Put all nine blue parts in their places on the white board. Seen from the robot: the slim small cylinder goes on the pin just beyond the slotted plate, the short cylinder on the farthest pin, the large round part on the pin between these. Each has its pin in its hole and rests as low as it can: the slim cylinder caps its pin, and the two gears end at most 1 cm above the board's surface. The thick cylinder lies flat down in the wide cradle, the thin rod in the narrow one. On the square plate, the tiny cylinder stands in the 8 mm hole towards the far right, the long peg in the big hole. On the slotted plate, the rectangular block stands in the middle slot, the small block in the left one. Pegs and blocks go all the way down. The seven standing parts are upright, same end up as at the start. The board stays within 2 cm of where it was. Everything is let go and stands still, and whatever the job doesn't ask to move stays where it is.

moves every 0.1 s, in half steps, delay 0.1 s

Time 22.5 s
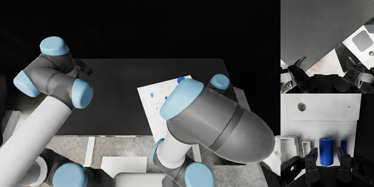C557 R590729361500600500596500528043 L432668348498600496575499434084

R496502498
hold
hold
hold
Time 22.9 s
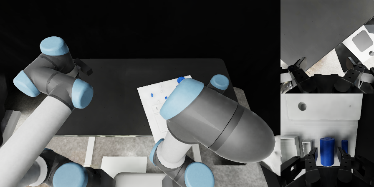C557 R589729360500600500596500528043 L432668348498600496575499434084

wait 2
R500500500500500500460
R500500500500500500460
R500500500500500500460
hold
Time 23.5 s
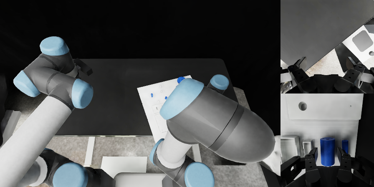C557 R589729360500600500596500528037 L432668348498600496575499434084

R500500500500500500470
R500500500500500500470
R500500500500500500470
hold
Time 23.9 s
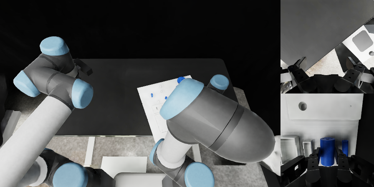C557 R589729360500600500596500528030 L432668348498600496575499434085

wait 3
R500488500
R502476500
R502464502
R502454502
R504450502
R504450502
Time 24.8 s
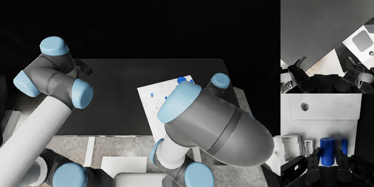C557 R589725360499600499596501528030 L432668348498600496575499434084

R503460504
R503472504
R503482504
R504488502
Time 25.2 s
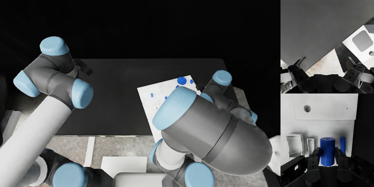C557 R589721360499600499596501528030 L432668348498600496575499434084

R502492502
R502494502
R502496502
R502496502
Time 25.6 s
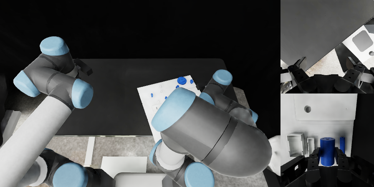C557 R589721360500600500596500528030 L432668348498600496575499434084

hold
hold
hold
hold
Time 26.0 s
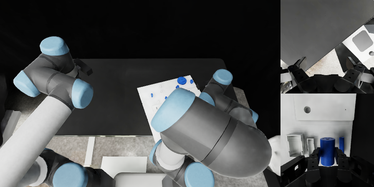C557 R590720360500600500596500528030 L432668348498600496575499434084

hold
R453502490
R371506466
R331510449
R351510452
R394508461
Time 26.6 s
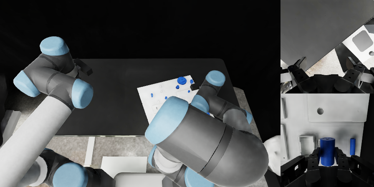C557 R579720358500600500596500528030 L432668348498600496575499434084

R439506474
R470504484
R485504492
R493504495
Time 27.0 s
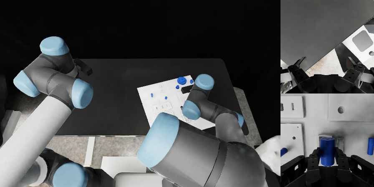C557 R569721355500600500596500528030 L432668348498600496575499434084

R497504496
hold
hold
hold
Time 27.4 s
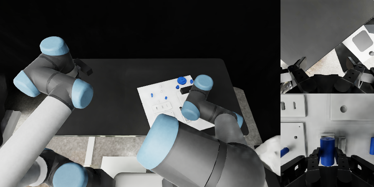C557 R568721354500600500596500528030 L432668348498600496575499434084

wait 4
R500502502
R500504500
R498508500
R496510500
R496510500
R496510500
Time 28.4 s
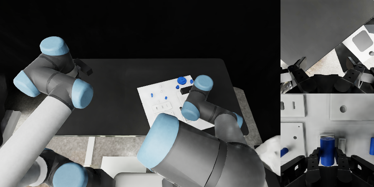C557 R568722354500600500596500528030 L432668348498600496575499434084

R496510498
R496510498
R496510498
R496510498
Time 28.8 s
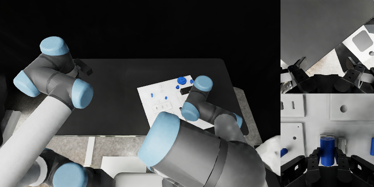C557 R568723354500600500596500528030 L432668348498600496575499434084

R496510498
R496508498
R496508498
R498508500
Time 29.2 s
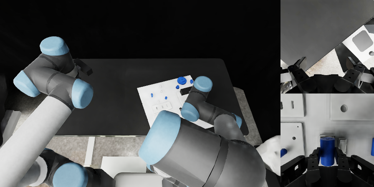C557 R568724354500600500596500528030 L432668348498600496575499434084

R498508500
R498508500
R498506500
R496506498
